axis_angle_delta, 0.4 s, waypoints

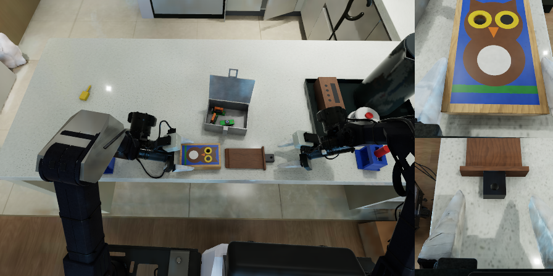R 337 -136 32, -4 82 -57, 100 4 -1, 55. L 327 139 28, 5 -90 -44, -100 -6 0, 76. Camera 72 74 691, 43 2 -90, 4 -100 0

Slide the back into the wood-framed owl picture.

right position: 0.0 2.5 -1.5; rotation: 0.08 0.05 -1.00 0.4; gripper: 5.6
left position: -0.1 -0.1 -0.2; rotation: 0.99 0.11 -0.10 1.1; gripper: 3.6
